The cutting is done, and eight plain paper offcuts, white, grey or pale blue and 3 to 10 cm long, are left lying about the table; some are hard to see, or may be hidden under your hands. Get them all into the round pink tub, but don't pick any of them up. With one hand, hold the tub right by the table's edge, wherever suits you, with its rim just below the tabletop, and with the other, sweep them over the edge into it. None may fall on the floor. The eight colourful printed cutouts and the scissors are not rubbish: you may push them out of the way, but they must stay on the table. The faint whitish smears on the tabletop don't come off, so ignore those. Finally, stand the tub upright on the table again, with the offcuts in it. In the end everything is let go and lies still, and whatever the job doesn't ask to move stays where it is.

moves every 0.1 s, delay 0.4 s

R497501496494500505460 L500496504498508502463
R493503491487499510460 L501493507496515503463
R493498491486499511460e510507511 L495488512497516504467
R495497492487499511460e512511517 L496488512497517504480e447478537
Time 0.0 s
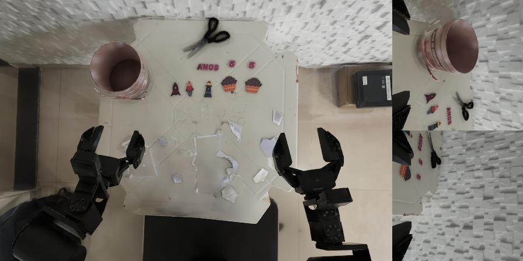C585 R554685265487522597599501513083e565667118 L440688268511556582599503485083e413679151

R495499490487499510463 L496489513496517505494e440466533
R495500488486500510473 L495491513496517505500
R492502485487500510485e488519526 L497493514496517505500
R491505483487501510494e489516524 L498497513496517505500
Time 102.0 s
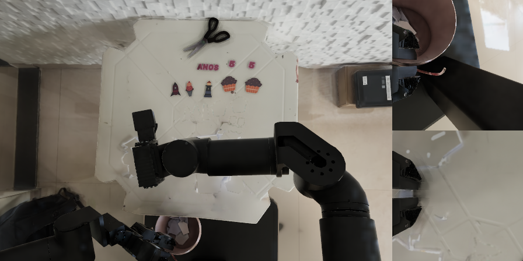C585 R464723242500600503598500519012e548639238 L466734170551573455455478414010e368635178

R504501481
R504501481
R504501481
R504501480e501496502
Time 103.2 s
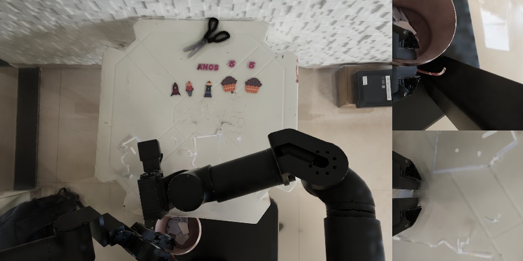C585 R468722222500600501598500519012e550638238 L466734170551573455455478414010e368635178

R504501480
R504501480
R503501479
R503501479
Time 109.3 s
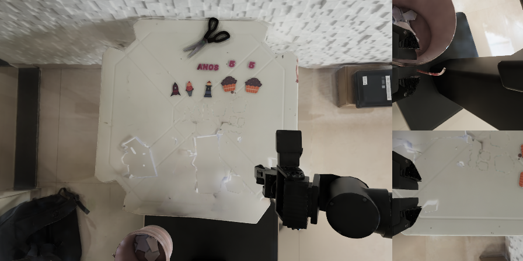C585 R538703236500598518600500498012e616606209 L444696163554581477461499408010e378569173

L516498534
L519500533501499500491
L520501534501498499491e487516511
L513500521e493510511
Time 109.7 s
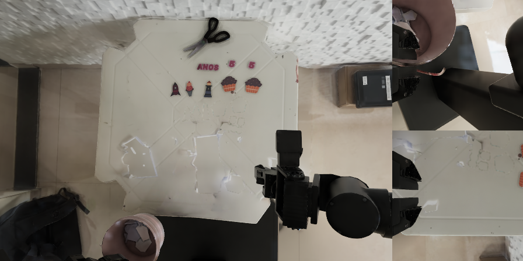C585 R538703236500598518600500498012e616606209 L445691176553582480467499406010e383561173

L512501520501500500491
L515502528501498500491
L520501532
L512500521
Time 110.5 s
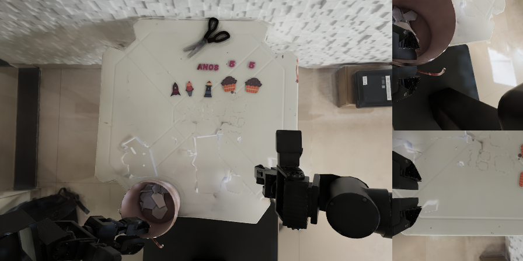C585 R538703236500598518600500498012e616606209 L457692197555582483471500404010e374574179

L508501512501499499491
L505504509
L503506506
L502507505
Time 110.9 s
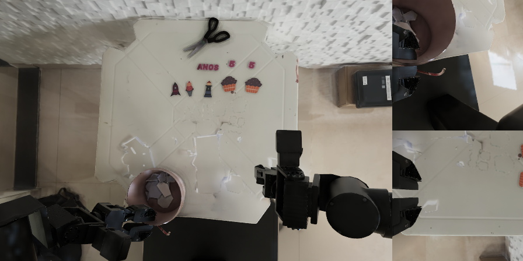C585 R538703236500598518600500498012e616606209 L461693203554582484472499404010e371580183

L502506504
L501504503
L501503502e501502506
L500504502e501502506
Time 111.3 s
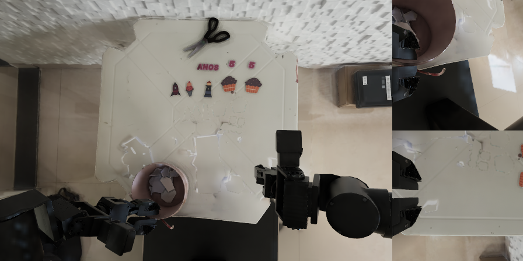C585 R538703236500598518600500498012e616606209 L462695206555582485473500404010e370585184

L500505501
L500505501
L500503501
L499502501
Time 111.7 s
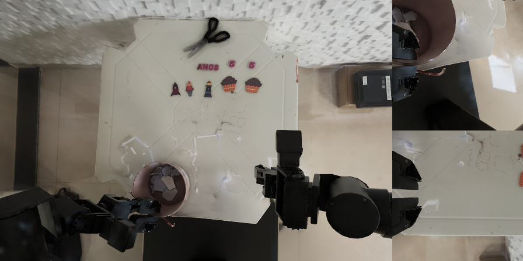C585 R538703236500598518600500498012e616606209 L462696207555582485473500404010e369588186

L499502502
L499502502
L499502502
L499502502
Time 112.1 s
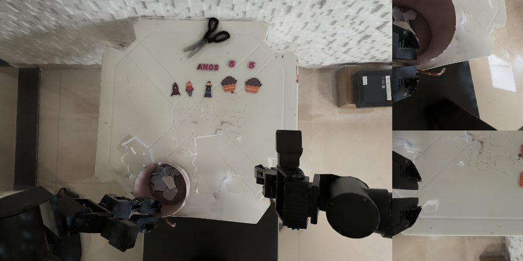C585 R538703236500598518600500498012e616606209 L463697206556582484473500404010e369589186

L499502502
L499501502
L499501502
L498501502
L498502502
L499502502
L499501502
L498501502
L498501501
L498501501
L498501501500500501526
L498501501500500501526
L499501501500500500522
L501500499500500500510
hold
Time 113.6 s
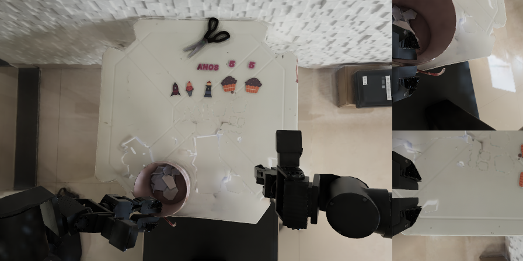C585 R538703236500598518600500498012e616606209 L462698207555582485473500404019e369589186

hold
hold
hold
hold
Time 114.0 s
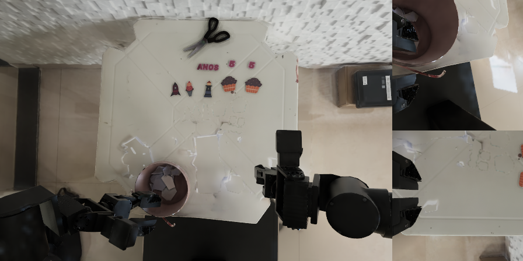C585 R538703236500598518600500498012e616606209 L462698207555582485473500404035e369589186

hold
L496491501
L490483503
L486480504
L485481505
L484477505
L483473506
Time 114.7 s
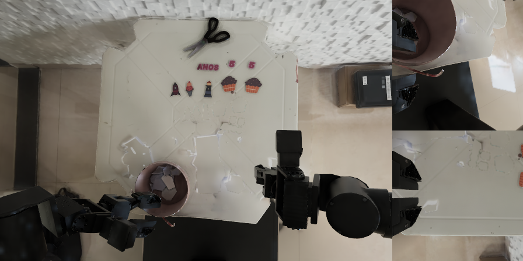C585 R538703236500598518600500498012e616606209 L461694207556582485473500404035e371584185

L479465507
L477459508
L484475507
L493493505
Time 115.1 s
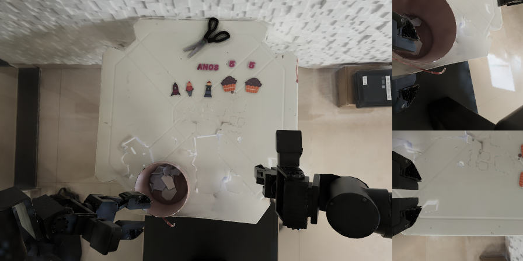C585 R538703236500598518600500498012e616606209 L455682208556582484473500404035e377569176

hold
hold
hold
hold
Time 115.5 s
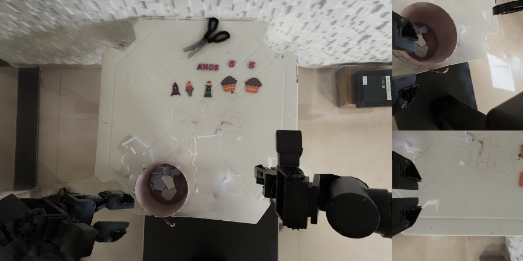C585 R538703236500598518600500498012e616606209 L450674210555582485473500404035e382562169

hold
hold
hold
hold
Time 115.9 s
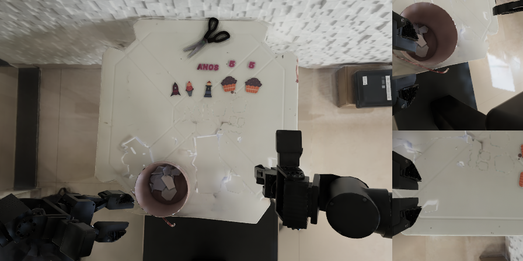C585 R538703236500598518600500498012e616606209 L450674210555582485473500404035e382562169

hold
hold
hold
hold
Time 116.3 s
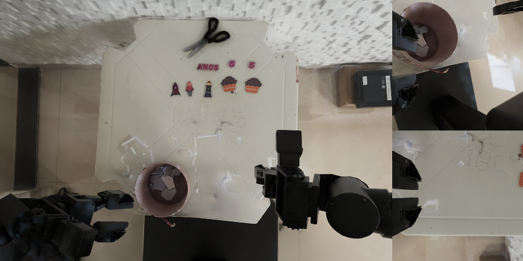C585 R538703236500598518600500498012e616606209 L450674210555582485473500404035e382562169

hold
hold
hold
hold
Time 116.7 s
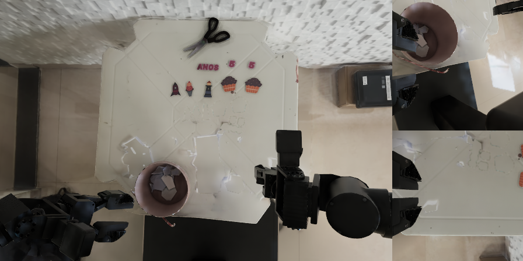C585 R538703236500598518600500498012e616606209 L450674210555582485473500404035e382562169

done
